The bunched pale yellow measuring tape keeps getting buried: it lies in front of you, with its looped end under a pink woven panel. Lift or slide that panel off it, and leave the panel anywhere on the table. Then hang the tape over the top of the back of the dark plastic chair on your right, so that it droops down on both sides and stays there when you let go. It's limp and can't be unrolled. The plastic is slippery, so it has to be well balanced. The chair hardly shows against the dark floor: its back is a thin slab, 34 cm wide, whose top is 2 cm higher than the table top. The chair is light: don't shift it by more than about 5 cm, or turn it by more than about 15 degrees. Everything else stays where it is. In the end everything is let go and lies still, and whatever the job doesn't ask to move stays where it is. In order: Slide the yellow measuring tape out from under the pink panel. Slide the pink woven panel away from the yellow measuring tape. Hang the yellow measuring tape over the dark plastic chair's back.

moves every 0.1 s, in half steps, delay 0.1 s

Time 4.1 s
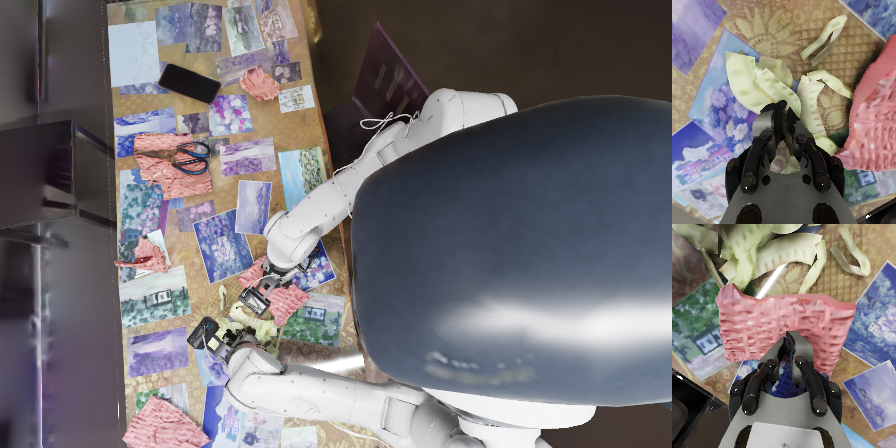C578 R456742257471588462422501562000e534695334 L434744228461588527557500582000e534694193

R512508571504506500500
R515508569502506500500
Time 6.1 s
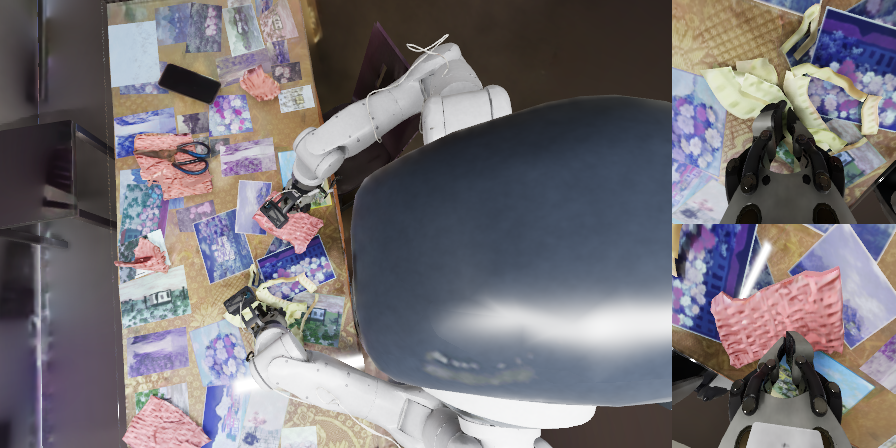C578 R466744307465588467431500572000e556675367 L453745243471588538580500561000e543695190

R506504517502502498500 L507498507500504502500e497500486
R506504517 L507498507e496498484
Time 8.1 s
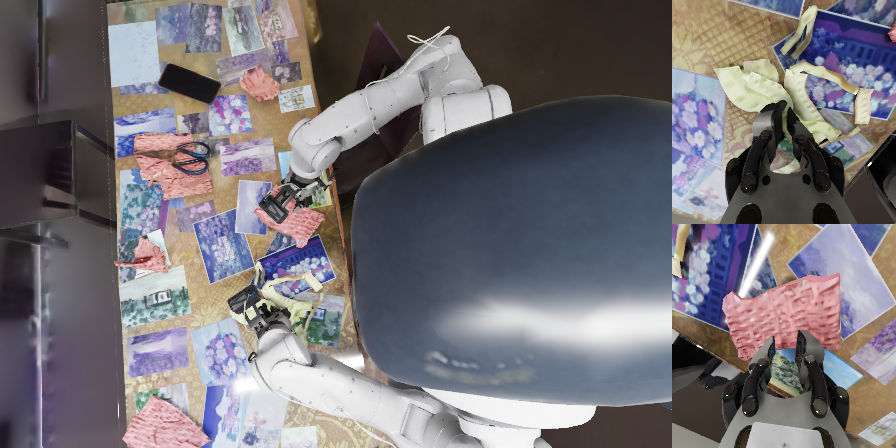C578 R466739308472590468427502568035e552674368 L456738242473588539582500557000e543695186

R441482398504476496529 L493450398e495486416
R436490392502476496516 L495458396e495478398
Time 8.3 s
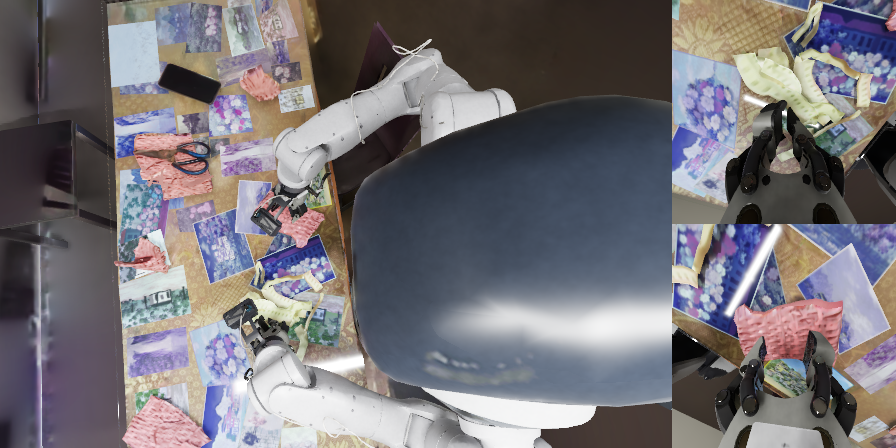C578 R462737301478592468421502562060e543679363 L456733233473588539582499557000e543694181

R438496390503476494500 L494462386
R440496390504478496500e382508430 L494460390
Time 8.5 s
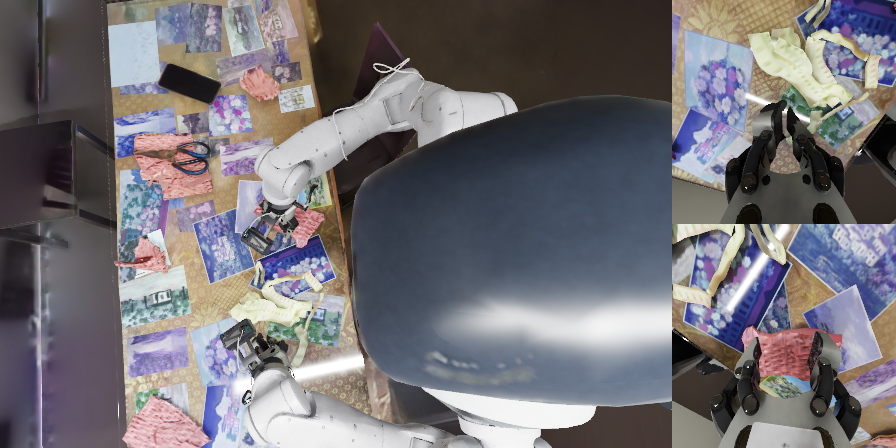C578 R457738291484594469417504555070e533683356 L456729222473588539582499557000e544692171

R442496390504478496500e384490432 L496460390e504460407
R441498400505476493500 L496460388e505448395
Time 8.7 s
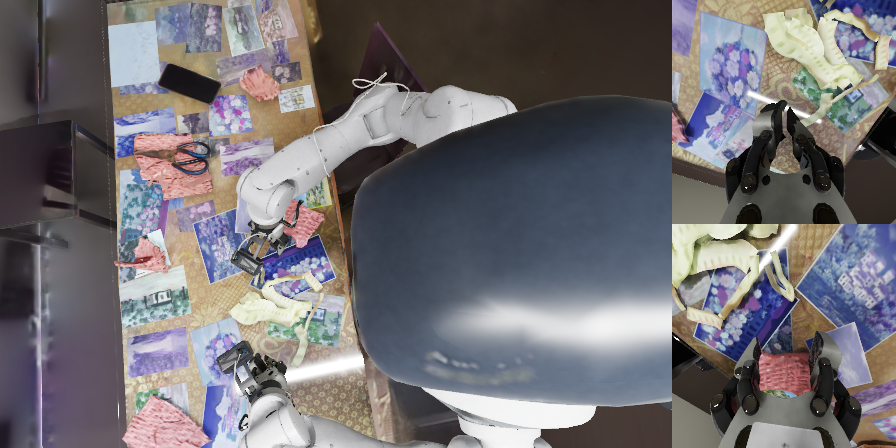C578 R452738280489594469413506549070e522685348 L456725212473588539582499557000e544689163

R443496396505476493500 L496462386
R444496391503478494500 L496462390
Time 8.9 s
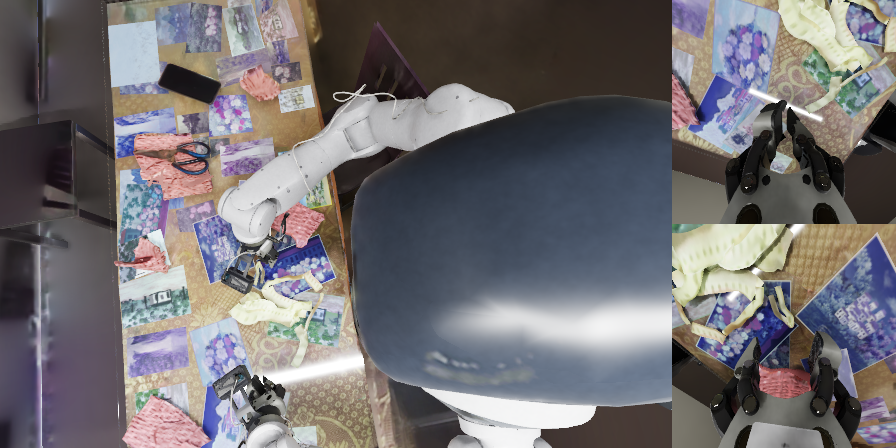C578 R447739271494595471409507541070e511683340 L456722201473588539582500557000e545684153

R446498391503478494500e403450402 L497476434e506452439
R446498393505478491500e406434393 L497490474e499458450
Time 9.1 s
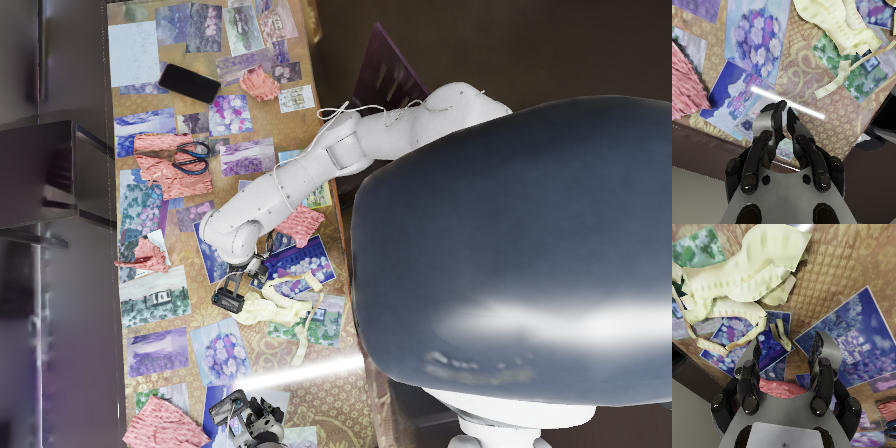C578 R442740260500596472407510534070e503681329 L456718191472588539582500558000e547680147

R441498402507476493500
R445496395505478493500 L498498504
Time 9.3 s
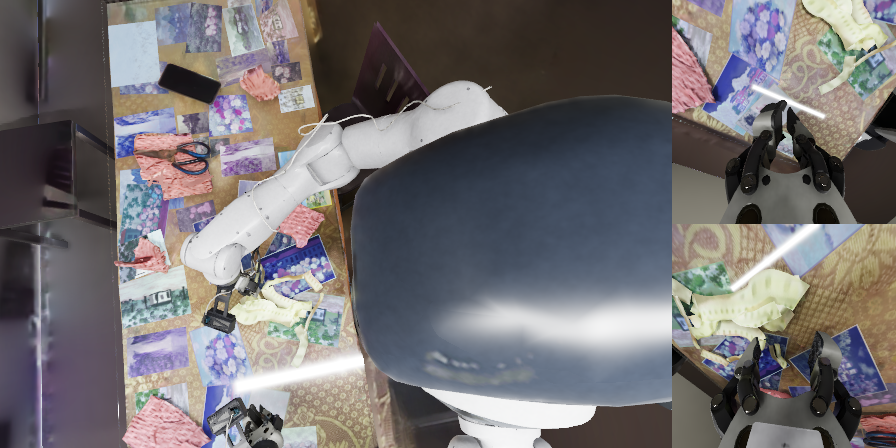C578 R437741251505597474404512527070e494674318 L456718189472588538581500558000e547676143

R468494431504488496500 L496496504e492482481
R491488471 L496494504e494482481
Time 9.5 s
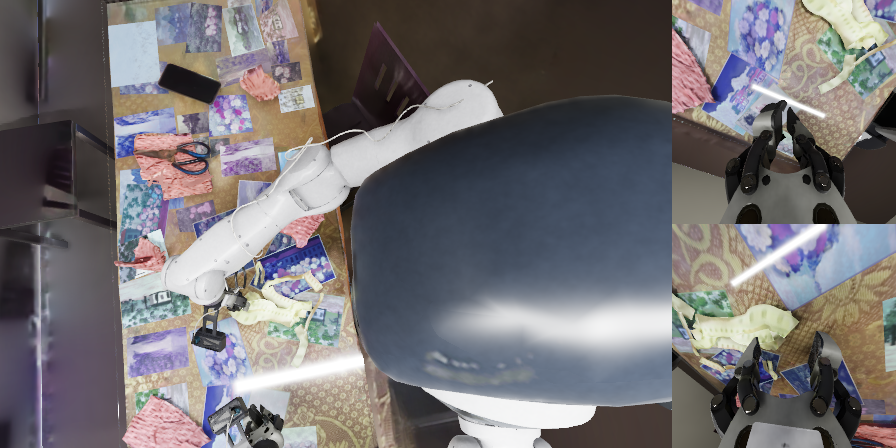C578 R432742242509597477403514521070e489668305 L456718189472588538581500558000e547675142

R498494496
hold
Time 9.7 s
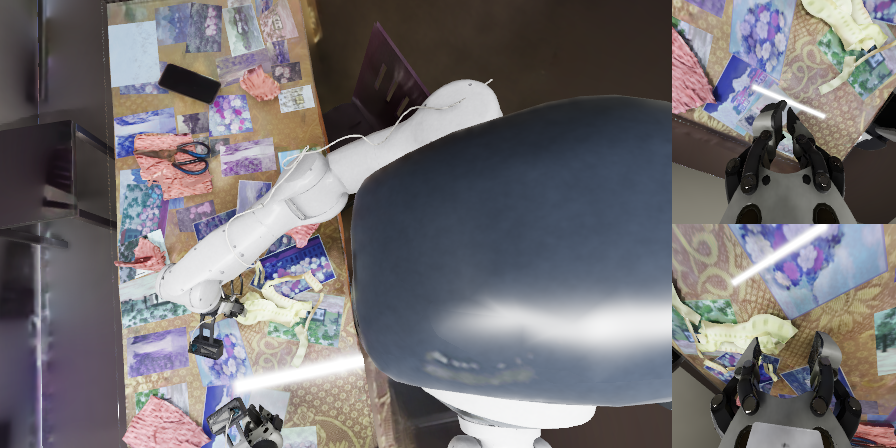C578 R432741240510597477403514520070e488666301 L456718189472588538581501558000e546674140

R498496498
R498496498
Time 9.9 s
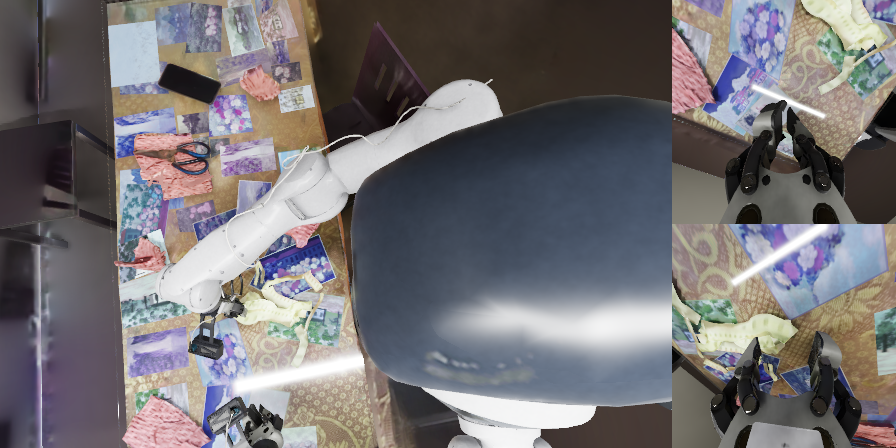C578 R432741240510597477403514520070e488666301 L456718189472588538581500558000e546674140

hold
hold
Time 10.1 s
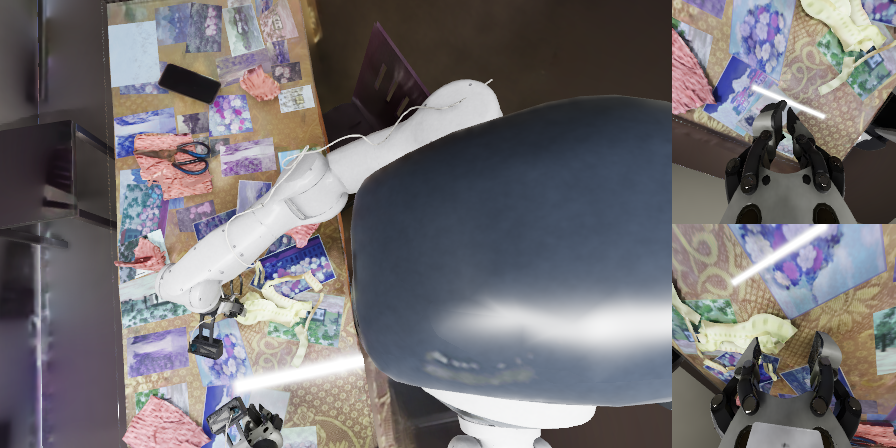C578 R432741240510597477403514520070e488665301 L456718189472588539581500558000e546674140

hold
hold
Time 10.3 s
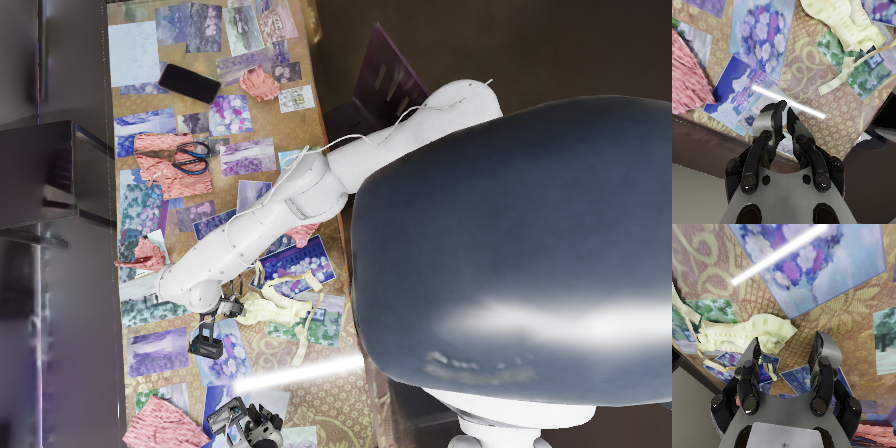C578 R432741240510597477403514520070e488665301 L456718189472588539581500558000e546673140

Re486480516
Re470456523
R492504517507498505500e466440522
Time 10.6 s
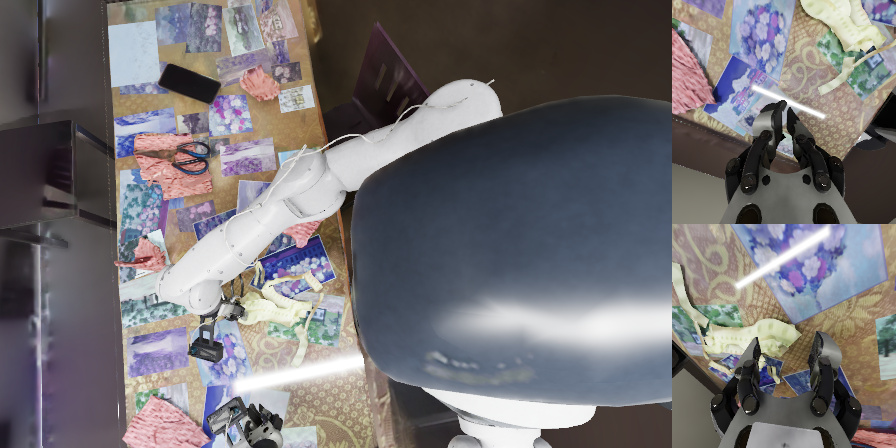C578 R433740238511596474403516520070e486663302 L456718189472588539581500558000e546673140

R492504517504500504500e467432514
R483498514e470422501
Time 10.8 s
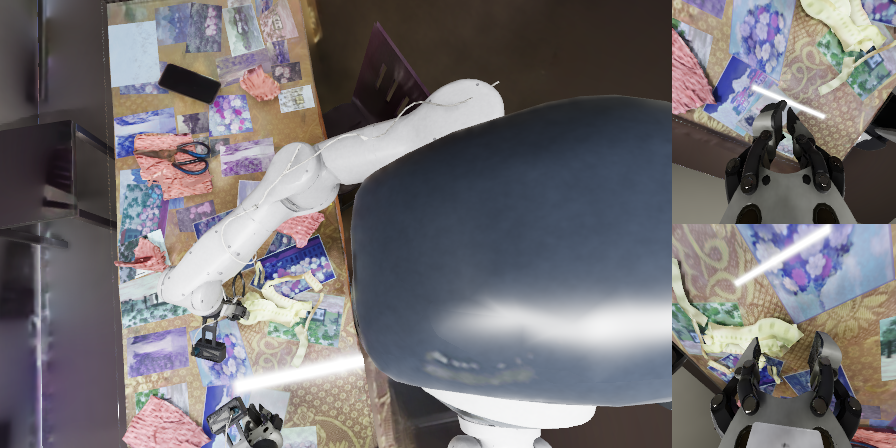C578 R434741238512596476403516518070e484658304 L456718189472588539581500558000e546673140

R471490513501506506500e471412491
R471488509499508506500e471400477
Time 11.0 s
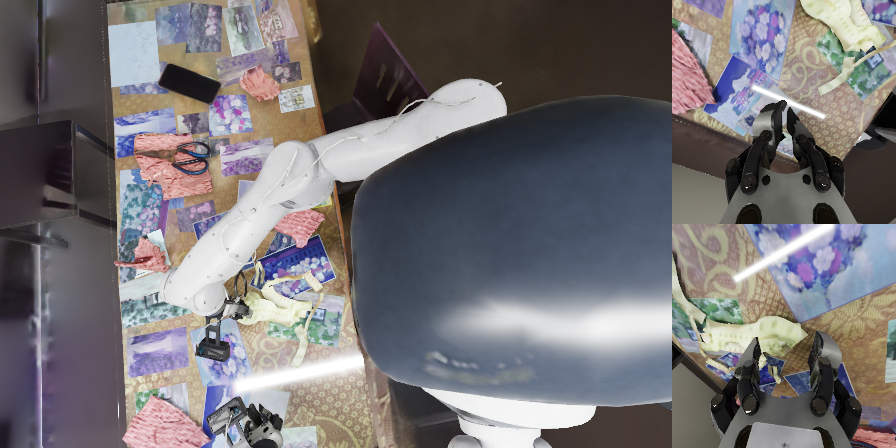C578 R435742238513597478403516516070e482655303 L456718189472588539581500558000e546673140

R469488513499510506500e476390462
R464488520499512506500e482384448
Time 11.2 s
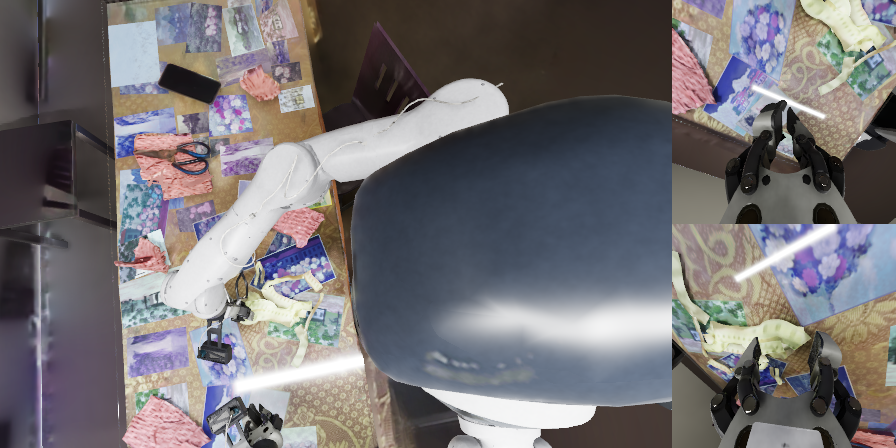C578 R437742237513597478403517514070e481651302 L456718189472588539581500558000e546673140

R457486527501512508500e491380431
R449486532501514508500e499380416
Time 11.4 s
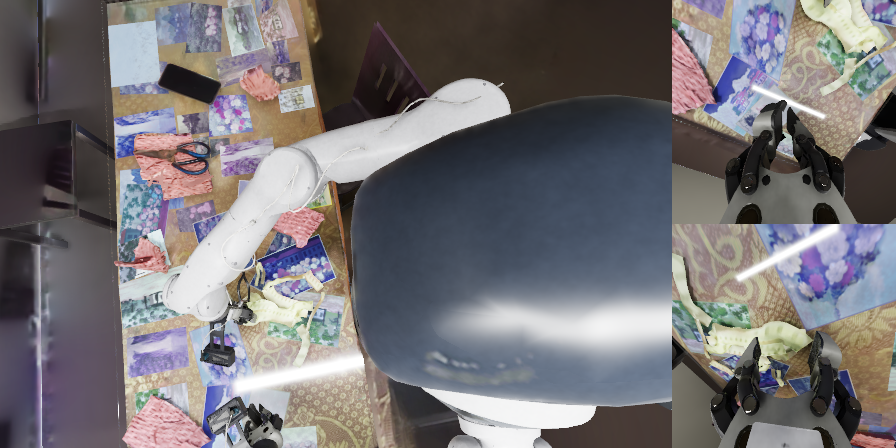C578 R438742235515596477402518513070e480648300 L456718189472588539581500558000e546673140

R440482539501518510500e500392426
R428478544501520512500e501404436
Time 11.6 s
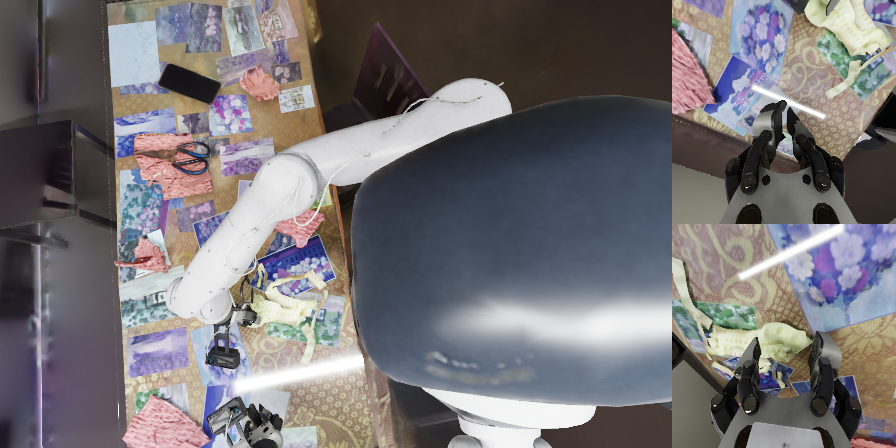C578 R441743234517596478403520511070e480645297 L456718189472588539581500558000e546673140

R417474547500522516500e500412448
R411470548500524516500e501424458
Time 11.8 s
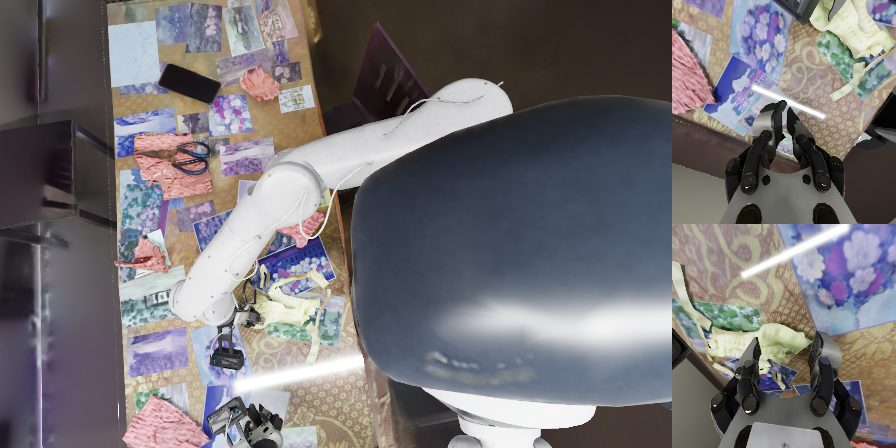C578 R443744234519596478403521510070e480643295 L456718189472588539581500558000e546673140

R407468548500524518500e501434468
R408468544500522518500e500446478
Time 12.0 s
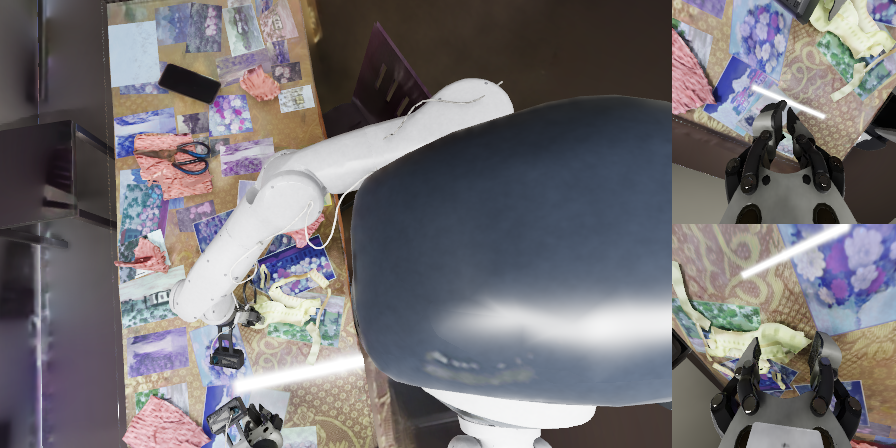C578 R443744234519596478403521510070e480640292 L456718189472588539581500558000e546673140

R412468542500520516500
R421472535498520516500
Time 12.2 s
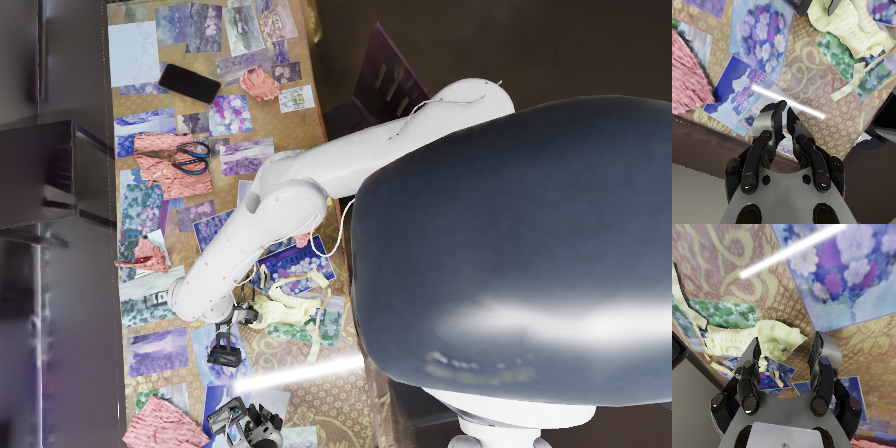C578 R441744236517596479403520512070e481638290 L456718189472588539581500558000e546673140

R431474528495520513500
R437476527495518511500
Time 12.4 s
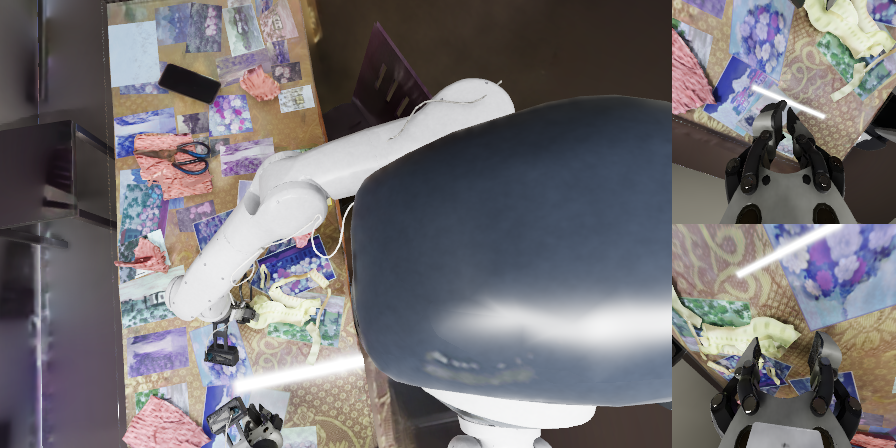C578 R440743236516597480402518512070e481637290 L456718189472588539581500558000e546673140

R435476527495518511500
R438478525495520511500
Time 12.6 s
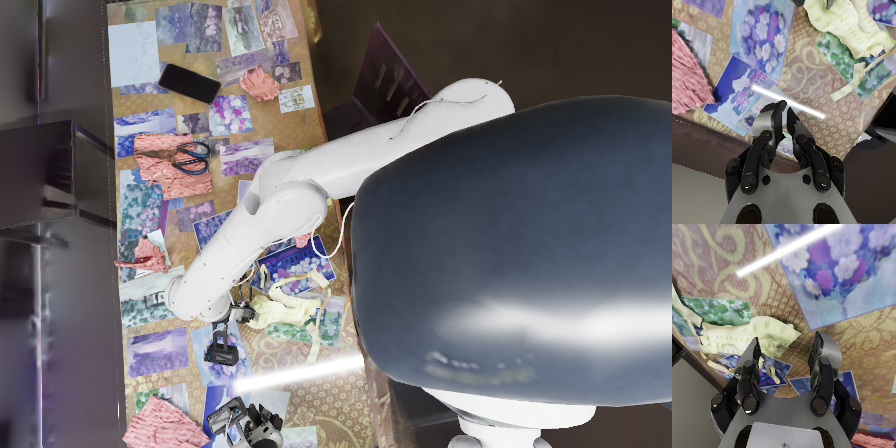C578 R439743237516597480402519512070e481637290 L456718189472588539581500558000e546673140

R436478525495520513500
R456484523499512508500
